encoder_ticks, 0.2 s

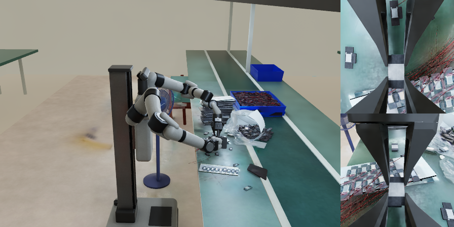R joints -51 71 -66 -100 57 -21 -58, 463 -123 57, 7 95 -30, 100 -7 0, 19. L joints -64 22 -57 -109 12 65 -63, 465 -87 64, -3 -36 -93, -100 7 0, 20. Torso joints 440. Base. Camera 248 -1806 834, -3 94 -34, 100 3 0
1471,2852,1297,911,2692,1815,1392,19,1315,2303,1401,805,2188,2784,1334,20,440,0,0,2048

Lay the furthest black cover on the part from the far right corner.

1470,2852,1297,910,2692,1815,1392,12,1316,2303,1401,804,2189,2784,1334,34,440,0,0,2048
